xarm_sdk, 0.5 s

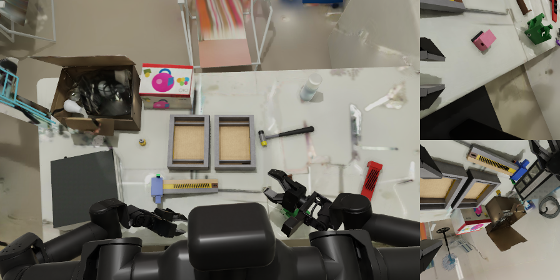R 263 -157 234, 61 74 -29, 51 -8 86, 82. L 146 138 75, -9 -67 -74, -93 33 -18, 32. Camera 36 23 1308, 33 0 -94, -3 -100 -1
right.set_servo_cartesian([262.7, -156.5, 233.7, 108.7, -25.1, 132.4])
right.set_gripper_position(650)
left.set_servo_cartesian([146.2, 137.6, 75.3, -166.0, -40.6, -118.8])
left.set_gripper_position(254)

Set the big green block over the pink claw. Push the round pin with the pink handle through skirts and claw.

right.set_servo_cartesian([216.6, -214.6, 228.4, 121.9, -39.0, 112.9])
right.set_gripper_position(656)
left.set_servo_cartesian([160.2, 201.8, 77.7, -171.3, -22.4, -127.3])
left.set_gripper_position(248)
